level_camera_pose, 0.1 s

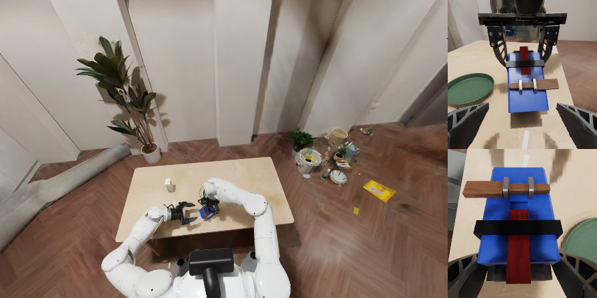R -64 1162 560, -3 100 -2, -38 1 93, 60. L -194 1158 521, 90 36 26, 28 0 -96, 79. Camera 1257, 0 73 68, 100 0 0
R484791390497600498462501593060 L451790380590536526528500404079

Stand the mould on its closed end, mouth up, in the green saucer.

R479787391509599506453499588018 L452790380590536526527500404079
